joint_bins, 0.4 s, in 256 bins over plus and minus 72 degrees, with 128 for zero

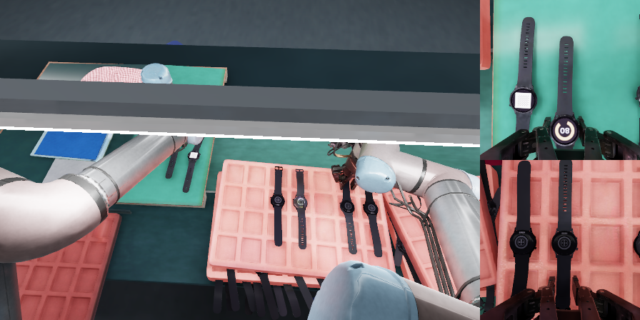R joints 70 -79 107 -118 -90 -18, 542 -366 127, 0 -1 -100, 4 100 -1, 28. L joints 70 -54 79 -114 -90 -16, 707 194 78, 0 0 -100, 5 100 0, 43. Camera 118 -58 899, 54 3 -84, 5 -100 0

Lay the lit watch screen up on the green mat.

128 128 128 128 128 129 0 128 128 128 128 128 128 154
